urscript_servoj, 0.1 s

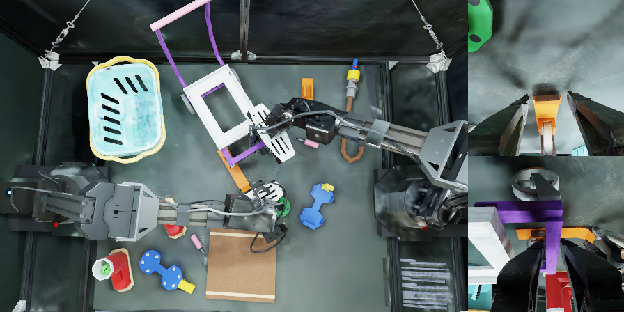R joints -28 17 12 22 51 109, 141 -38 79, -18 28 -94, -85 -52 1, 14. L joints -3 45 -21 16 79 48, 29 -17 20, 30 18 -94, -53 85 0, 37. Camera 3 7 866, 15 2 -99, 1 -100 -1
servoj([-0.4850, 0.3002, 0.2168, 0.3895, 0.8948, 1.9086]) # right
rq_move(195) # right
servoj([-0.0605, 0.7849, -0.3676, 0.2866, 1.3728, 0.8461]) # left
rq_move(96) # left

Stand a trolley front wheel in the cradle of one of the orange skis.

servoj([-0.4848, 0.2999, 0.2176, 0.3936, 0.9008, 1.9087]) # right
rq_move(255) # right
servoj([-0.0665, 0.7819, -0.3716, 0.2845, 1.3751, 0.8446]) # left
rq_move(91) # left
